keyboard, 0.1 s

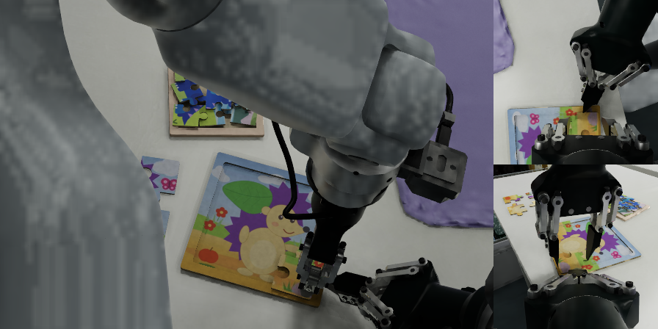R 171 838 382, -69 57 45, 55 0 84, 0. L 156 823 385, -1 100 -6, -28 -6 -96, 48. Camera 851, 9 85 52, 99 -11 0

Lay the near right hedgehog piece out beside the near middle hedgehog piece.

L> f4 x1
